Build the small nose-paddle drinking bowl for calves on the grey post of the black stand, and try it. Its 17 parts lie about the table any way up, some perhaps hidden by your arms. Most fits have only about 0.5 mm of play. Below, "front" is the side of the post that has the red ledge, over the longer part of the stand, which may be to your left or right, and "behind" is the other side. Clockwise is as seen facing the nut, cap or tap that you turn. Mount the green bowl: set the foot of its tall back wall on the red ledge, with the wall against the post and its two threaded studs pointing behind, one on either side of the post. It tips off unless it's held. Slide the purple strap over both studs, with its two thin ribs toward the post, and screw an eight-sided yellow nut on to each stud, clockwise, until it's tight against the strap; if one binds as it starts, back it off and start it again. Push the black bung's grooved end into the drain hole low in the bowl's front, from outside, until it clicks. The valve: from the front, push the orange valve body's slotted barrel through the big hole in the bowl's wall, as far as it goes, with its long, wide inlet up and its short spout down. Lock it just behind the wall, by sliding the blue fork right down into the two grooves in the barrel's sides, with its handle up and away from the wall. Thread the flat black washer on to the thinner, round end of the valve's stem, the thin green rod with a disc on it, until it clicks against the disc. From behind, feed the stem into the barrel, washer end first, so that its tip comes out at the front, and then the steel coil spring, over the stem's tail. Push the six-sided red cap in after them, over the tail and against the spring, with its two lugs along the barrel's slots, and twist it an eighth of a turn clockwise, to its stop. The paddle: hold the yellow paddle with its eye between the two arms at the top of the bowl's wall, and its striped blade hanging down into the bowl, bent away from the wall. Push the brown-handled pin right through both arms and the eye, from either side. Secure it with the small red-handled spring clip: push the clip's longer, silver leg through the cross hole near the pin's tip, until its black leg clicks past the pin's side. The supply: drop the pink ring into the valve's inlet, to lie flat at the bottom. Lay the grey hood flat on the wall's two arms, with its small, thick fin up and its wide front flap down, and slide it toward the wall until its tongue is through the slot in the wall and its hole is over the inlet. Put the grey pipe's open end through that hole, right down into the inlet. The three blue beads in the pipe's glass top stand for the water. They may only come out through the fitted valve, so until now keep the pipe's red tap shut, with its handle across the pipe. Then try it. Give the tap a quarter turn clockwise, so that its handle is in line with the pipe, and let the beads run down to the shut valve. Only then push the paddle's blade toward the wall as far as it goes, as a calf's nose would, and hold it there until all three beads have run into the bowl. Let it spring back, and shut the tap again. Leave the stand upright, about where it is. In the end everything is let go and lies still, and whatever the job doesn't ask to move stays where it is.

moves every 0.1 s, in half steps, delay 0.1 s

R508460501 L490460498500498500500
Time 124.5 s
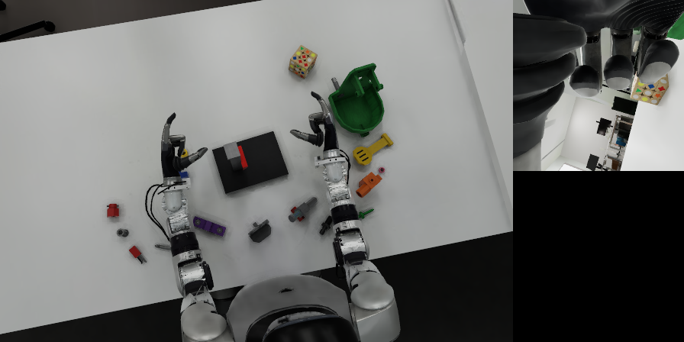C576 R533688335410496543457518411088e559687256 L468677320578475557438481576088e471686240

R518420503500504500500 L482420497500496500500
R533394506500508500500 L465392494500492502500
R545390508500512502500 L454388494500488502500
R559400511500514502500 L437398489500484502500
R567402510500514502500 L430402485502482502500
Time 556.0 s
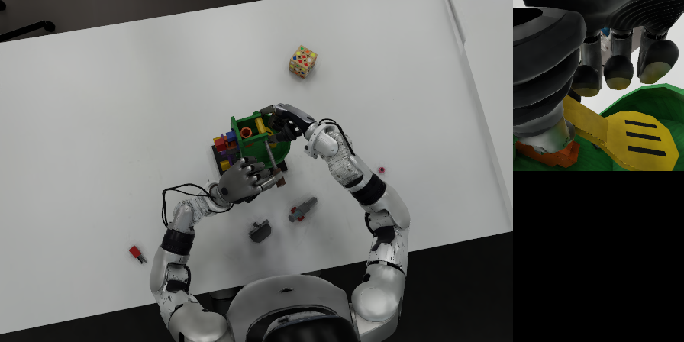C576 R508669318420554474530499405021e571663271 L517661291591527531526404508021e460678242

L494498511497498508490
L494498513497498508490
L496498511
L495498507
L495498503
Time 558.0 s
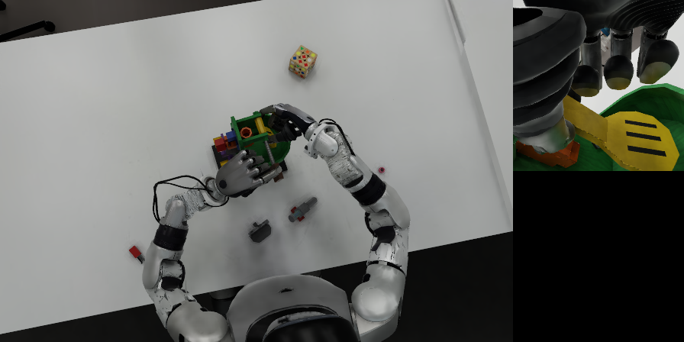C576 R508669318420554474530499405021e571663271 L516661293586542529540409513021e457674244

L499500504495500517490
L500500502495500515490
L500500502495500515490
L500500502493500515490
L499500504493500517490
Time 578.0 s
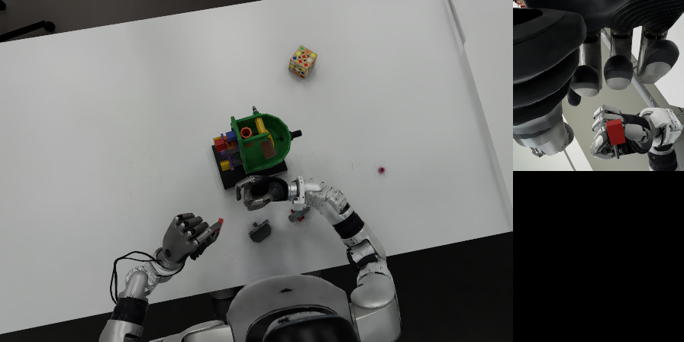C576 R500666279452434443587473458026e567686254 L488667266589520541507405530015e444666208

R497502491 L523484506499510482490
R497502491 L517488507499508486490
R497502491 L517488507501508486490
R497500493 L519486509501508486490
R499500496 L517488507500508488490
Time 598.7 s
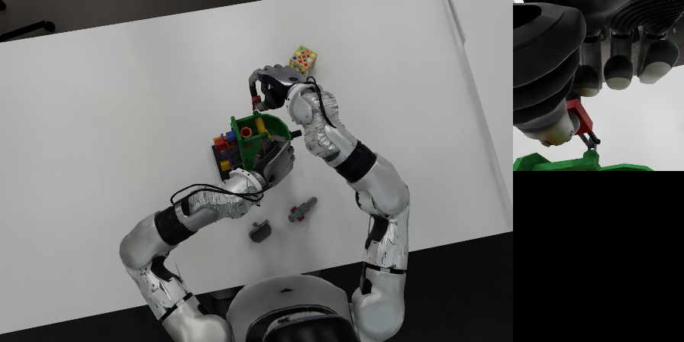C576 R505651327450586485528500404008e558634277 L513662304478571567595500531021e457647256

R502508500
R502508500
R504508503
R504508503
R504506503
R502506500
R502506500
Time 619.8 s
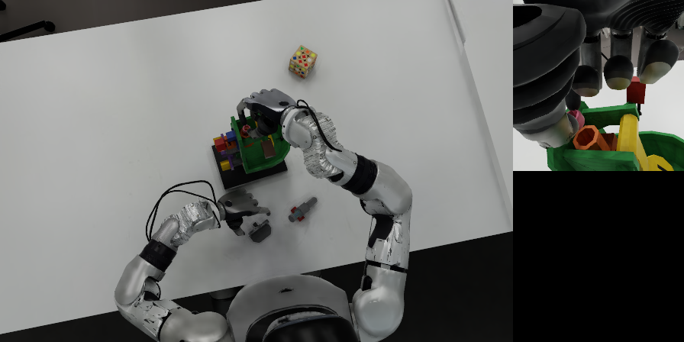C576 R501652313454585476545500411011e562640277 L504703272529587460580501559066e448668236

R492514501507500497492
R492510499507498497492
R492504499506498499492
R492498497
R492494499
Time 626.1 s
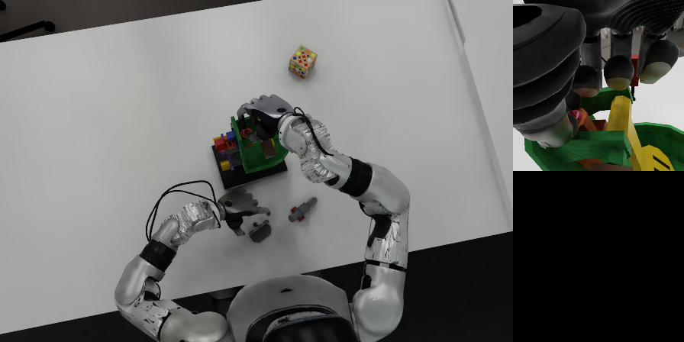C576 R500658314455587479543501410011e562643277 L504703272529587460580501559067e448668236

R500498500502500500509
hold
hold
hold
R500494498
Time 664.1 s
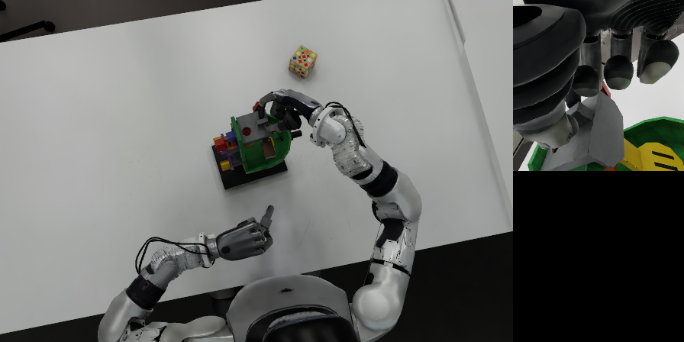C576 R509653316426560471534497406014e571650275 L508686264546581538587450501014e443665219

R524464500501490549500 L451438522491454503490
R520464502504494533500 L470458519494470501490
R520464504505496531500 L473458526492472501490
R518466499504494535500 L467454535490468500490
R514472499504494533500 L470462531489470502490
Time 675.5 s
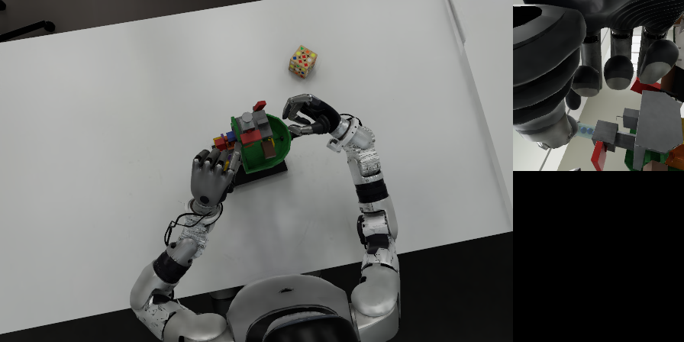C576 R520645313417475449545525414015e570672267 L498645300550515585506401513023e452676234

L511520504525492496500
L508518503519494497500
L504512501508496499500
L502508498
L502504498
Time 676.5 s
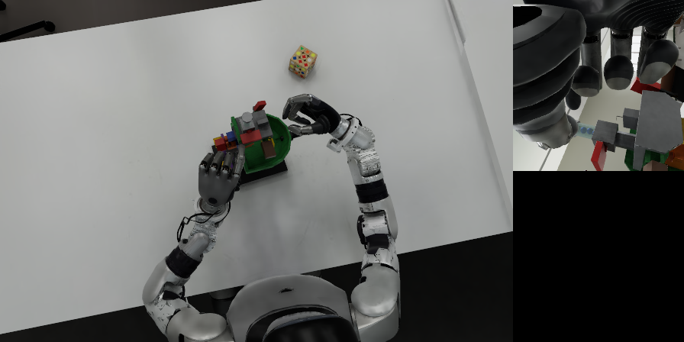C576 R520645313417475449545525414015e570672267 L499648301546502589504400500023e457680235

hold
hold
hold
L504500509
L507500516
L509500520
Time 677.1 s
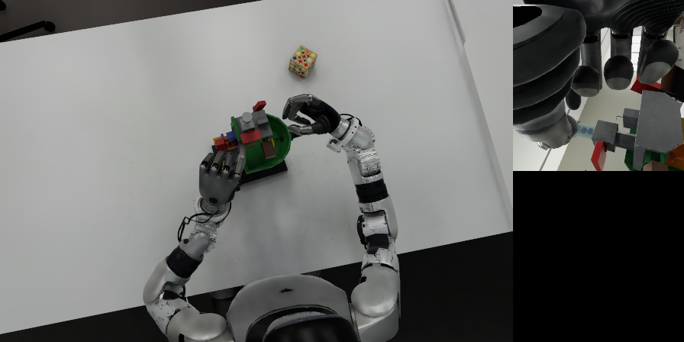C576 R520645313417475449545525414015e570672267 L500648301546502589504400500023e457680235

L507502518
L509500516
L508498514
L508498514
L510498514
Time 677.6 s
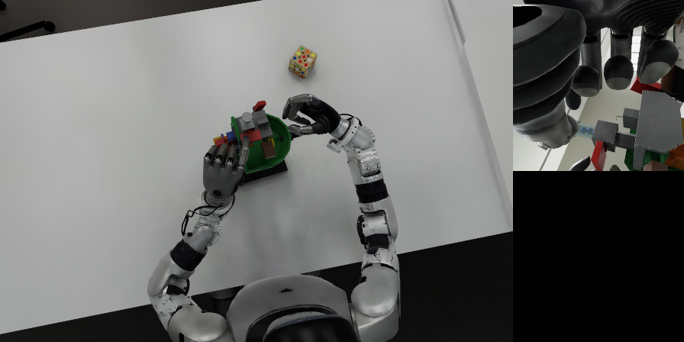C576 R520645313417475449545525414015e570672267 L501648305545502589504400501023e459680238

L506498509502502500478
L503498505502502500478
hold
hold
hold
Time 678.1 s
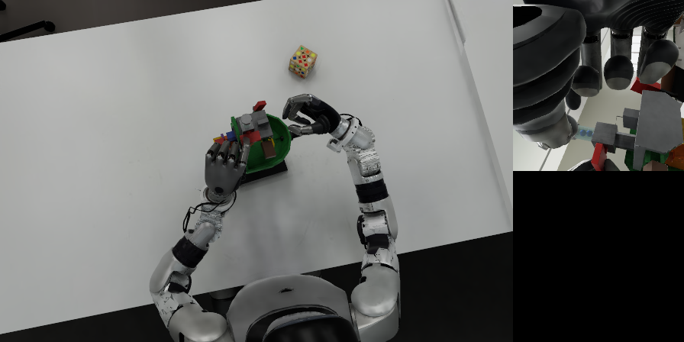C576 R520645313417475449545525414015e570672267 L502648306546501589504400499006e460680240

hold
hold
hold
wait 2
L500498500495500515497
L500496500491500529497
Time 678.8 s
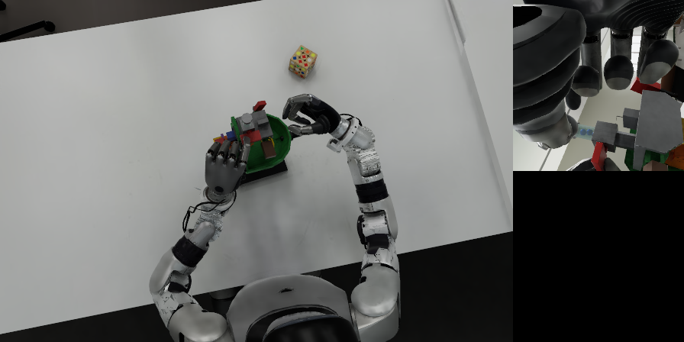C576 R520645313417475449545525414015e570672267 L502648306546502589505400500006e459679240

L502496500489498539497
L502496500489498541497
L502496498488498543497
L500496498488498543497
L502496498489496541497
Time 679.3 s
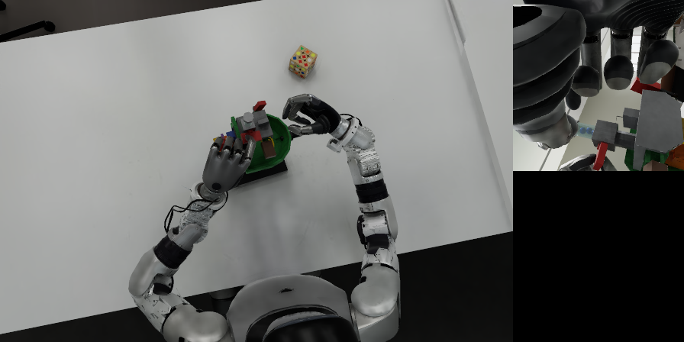C576 R520645313417475449545525414015e570672267 L503648307543524587534406509006e452671240

L502496500489498541497
L502496500489498541497
L502496500487498540497
L502496500487498540497
L502496500487498540497
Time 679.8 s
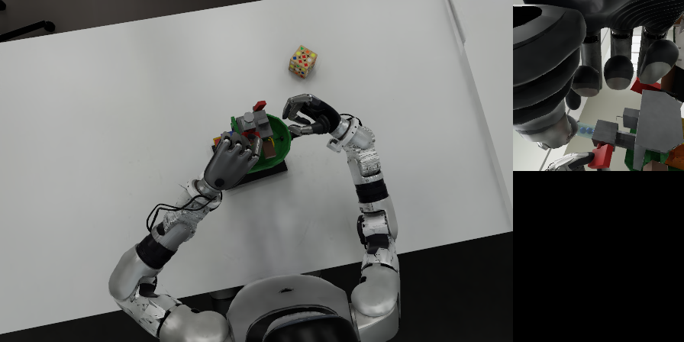C576 R520645313417475449545525414015e570672267 L503648307530544585562424518006e447660241

L502496500487498540497
L500496500487498540497
L500496500487498540497
L502496500487498538497
L502498500485498538497
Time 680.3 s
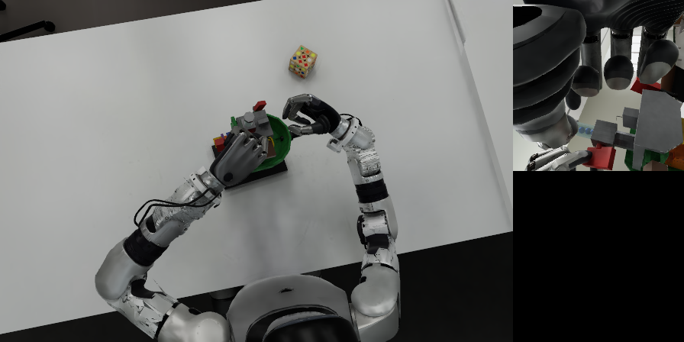C576 R520645313417475449545525414015e570672267 L504647307511559580583450525006e447649244

L502498500485500538497
L502500500485500540497
L502500500485500540497
L502500502485498538497
L504502501485498538497
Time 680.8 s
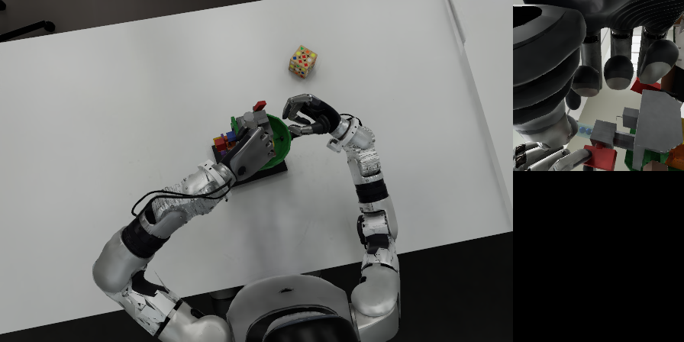C576 R520645313417475449545525414015e570672267 L504647307489567573594482530006e450639248

L504502501485500538497
L504502501485500540497
L502502500488500524497
L500502500492500509497
hold
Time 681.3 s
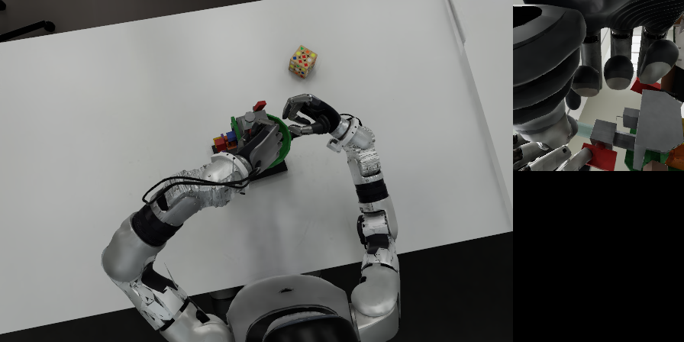C576 R520645313417475449545525414015e570672267 L504647307471568568595511530006e457632253

hold
hold
hold
hold
hold
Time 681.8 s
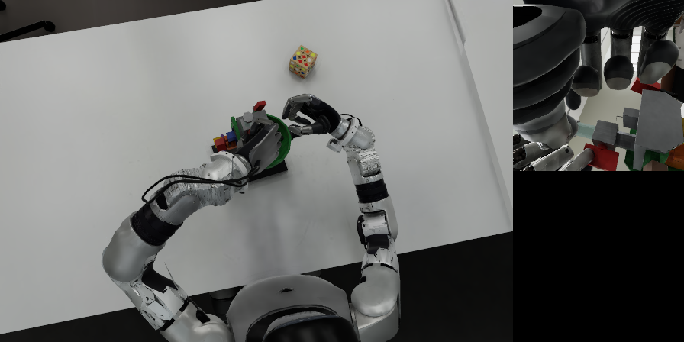C576 R520645313417475449545525414015e570672267 L504648307470568567595511531006e457632253

hold
R502520500510500490509
R506538501522502478509
R508552503532504469513
R508552503534504468510
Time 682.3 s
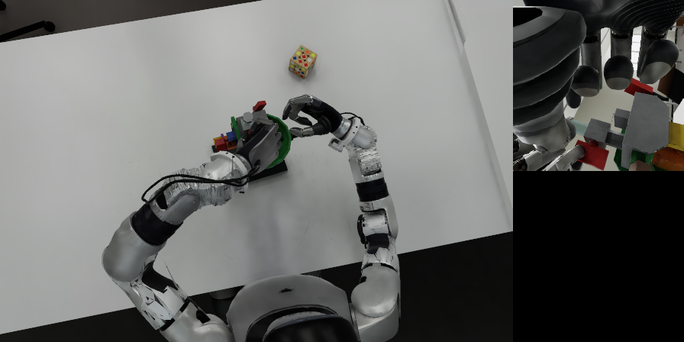C576 R521649313416485448546529416022e570672268 L504648307470569566595511530006e457632253

R507548505534504470513
R509544506534504468511
R511538506534504468514
R511536506534504468510
R511532508532504469513
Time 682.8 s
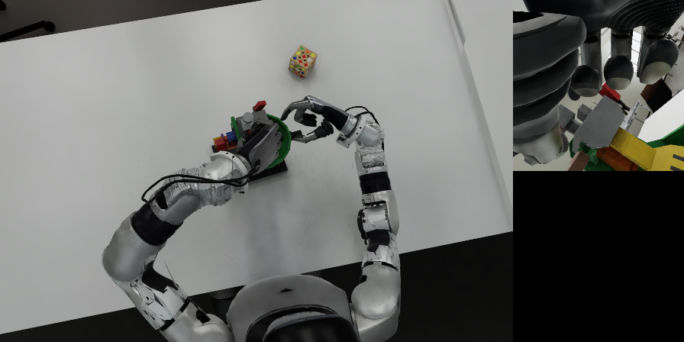C576 R523657314415518451552540424041e569668270 L504648307471569567595511530006e457632253

R511530508532504467510
R513528508532504467513
R513526508532504467511
R513524508532504467514
R513522508532504467510
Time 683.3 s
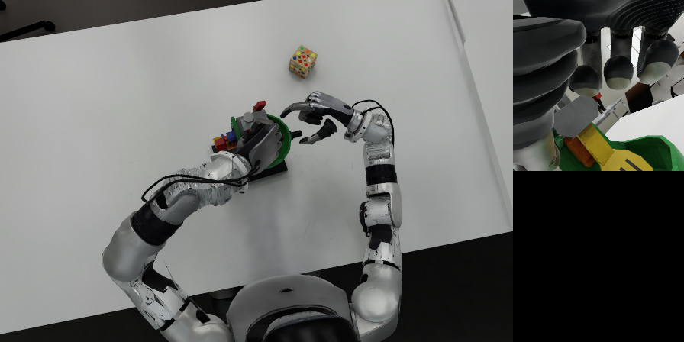C576 R526661316421548462559545434060e569663272 L504648307471569566595511530006e457632253

R511522508532504467513
R509522508532502469510
R509524506532502469513
R509524506532504469510
R507526505534504468508
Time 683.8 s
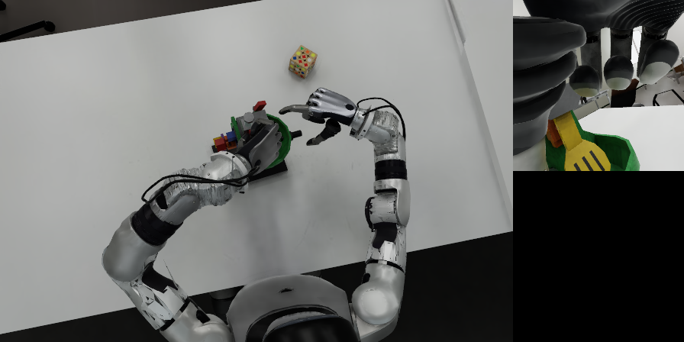C576 R528665318434572480568547444079e571659273 L504648307471569567595511530006e457632253

R501526504534502468505
R501530504532502469500
R504532503532504469500
R502536502532504469500
R500538502534504470500
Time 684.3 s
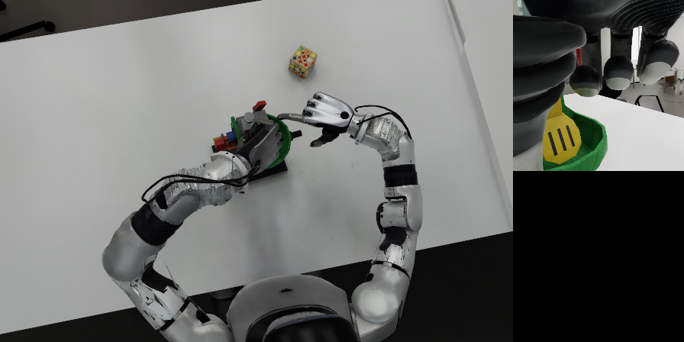C576 R530671319453588502578543454084e576659270 L504648307471569567595511530006e457632253

R498540502534504472500
R498538502531504475500
R500528502524504482500
R500522502519504485500
R502520502514504488500
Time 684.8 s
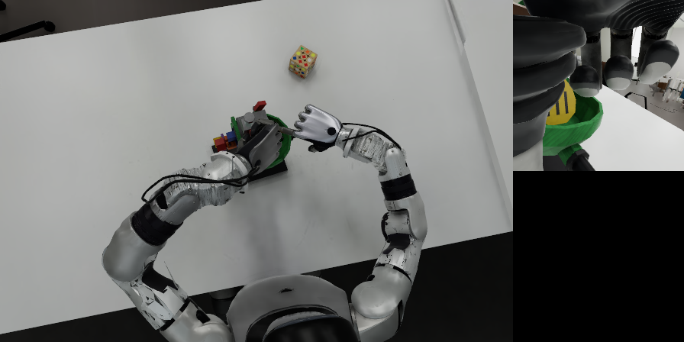C576 R529679318470593522585536462084e579664267 L504648307471569567595511530006e457632253

R502518502512504490500
R502518502512504492500e497520491
R502518502509504494500e497520491
R504514503511504494500
R503510505509504494500
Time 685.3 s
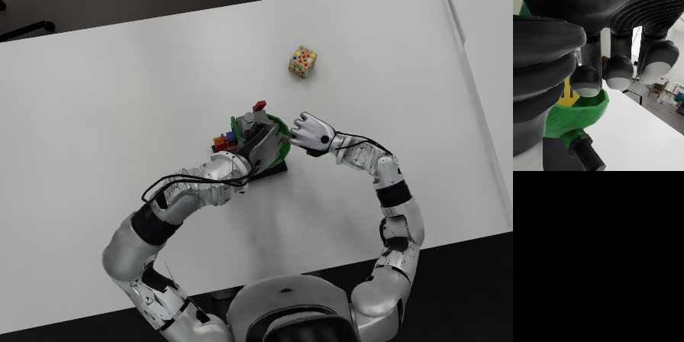C576 R528683318477593530588533464084e580667265 L504648307471569567595511530006e457632253

R502506502507504497500
R501502504
hold
R503500505
hold
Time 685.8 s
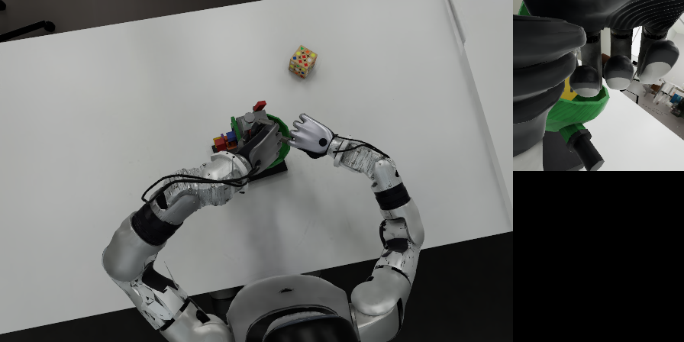C576 R528684318480592533588532465084e580668264 L504648307471569567595511530006e457632253

hold
hold
hold
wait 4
R492504497
R485506493
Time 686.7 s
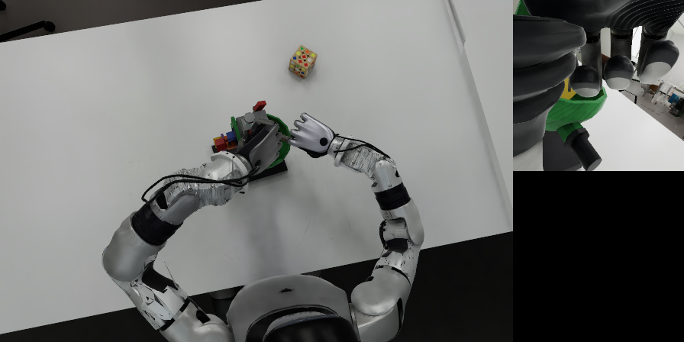C576 R529685319480592533587532464084e580668264 L504648307471569567595511530006e457632253

R479506492
R477504492
R475506491500498500500
R475506489
R476506488
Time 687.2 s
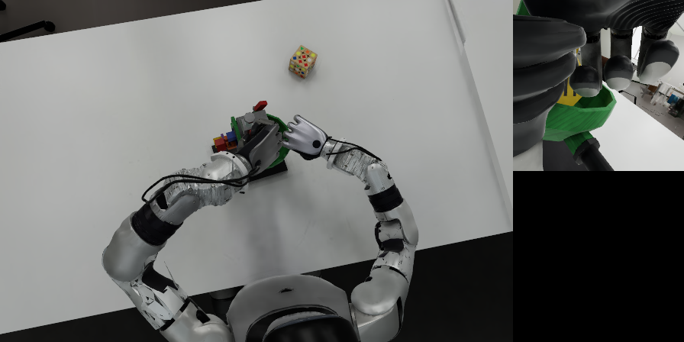C576 R524685318479592533587534463084e578670264 L504648307471569567595511530006e457632253

R474506487
R474504487
R476504488
R480504488
R478504488
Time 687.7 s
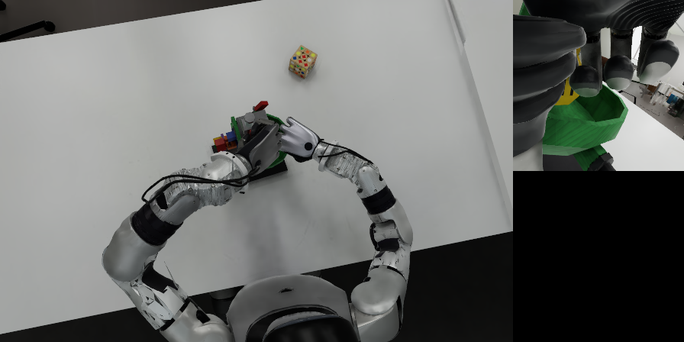C576 R520685316479592534586534462084e576672264 L504648307471569567595511530006e457632253

R478502488498496500500
R476502486
R480502486
R484504489500494500500
R484504489500492500500
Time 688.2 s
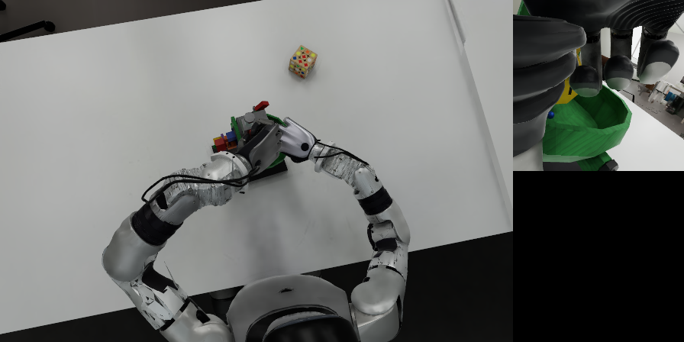C576 R519685316480592534586533461084e575673264 L504648307471569567595511530006e457632253

R484504489500492500500
R486504487500492500500
R486504487500492500500
R484504487500492500500
R484504487498492500500
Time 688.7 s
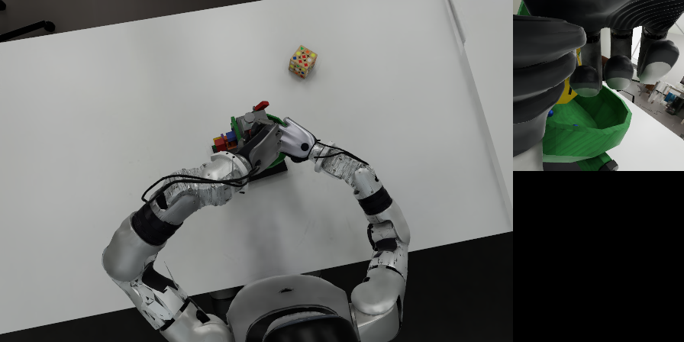C576 R519685316480592534586533461084e575673264 L504648307471569567595511530006e457632253

R486504487498494500500
R486504487498492500500
R484504487500492500500
R484504487500492500500
R486504489500494500500
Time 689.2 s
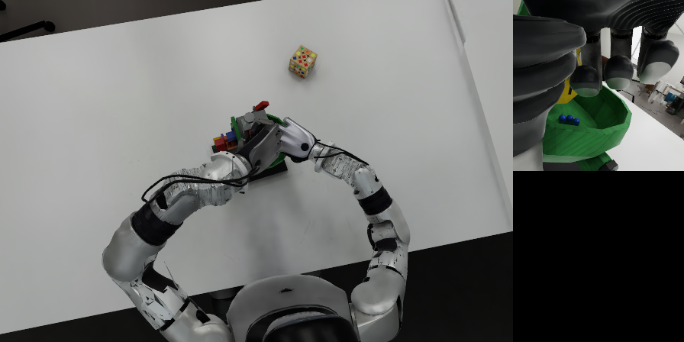C576 R519685316480592534586533461084e575673264 L504648307471569567595511530006e457632253

R486504487498492500500
R486504487498492500500
R484504487498492500500
R484504487498494500500
R486504489498494500500
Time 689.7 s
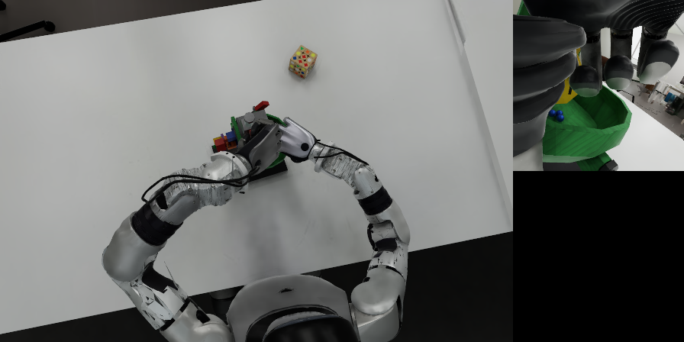C576 R519685316480592534586533461084e575673264 L504648307471569567595511530006e457632253

R486504487498492500500
R486504487500492500500
R486504487500492500500
R484502487500492500500
R486502489500494500500
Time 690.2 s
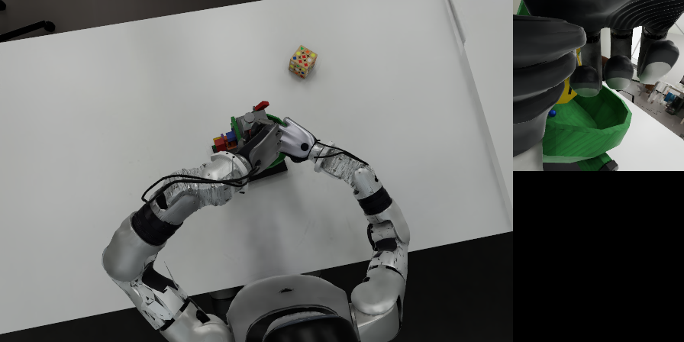C576 R519685316480592534586533461084e575673264 L504648307471569567595511530006e457632253

R486502489498494500500
R488502490500494500500
R488504490500494500500
R486504487500492500500
R486502487500492500500
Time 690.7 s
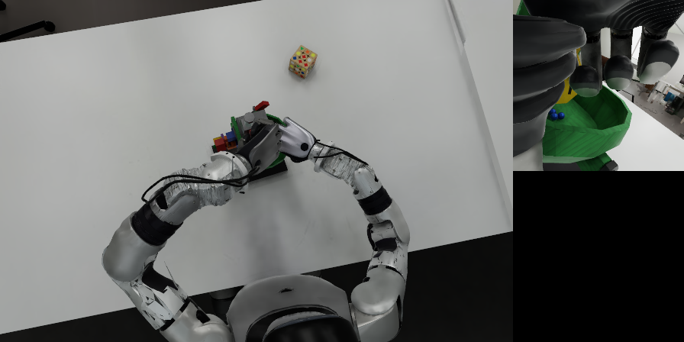C576 R519685316480592534586533461084e575673264 L504648307471569567595511530006e457632253

R488504490500492500500
R488504490500494500500
R488504488500494500500
R484502487500492500500
R482502487498492500500
